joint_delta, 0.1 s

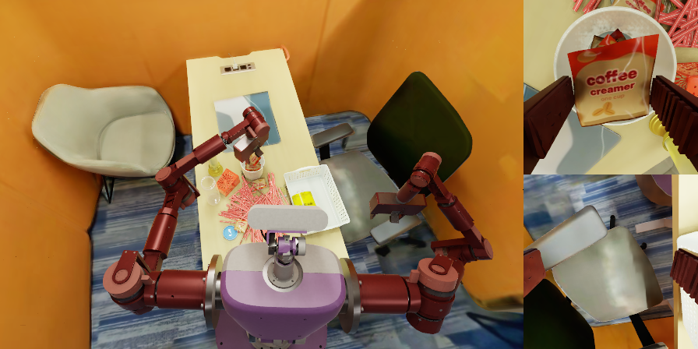R joints 158 -46 55 116 -107 125 -125, 308 -417 165, -2 -2 -100, 3 100 -3, 92. L joints -5 93 -22 -60 -67 102 73, 585 101 127, 1 0 -100, -76 65 -1, 55. Camera -91 45 1225, 47 1 -88, 2 -100 0

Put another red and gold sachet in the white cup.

L501503501508499499501487
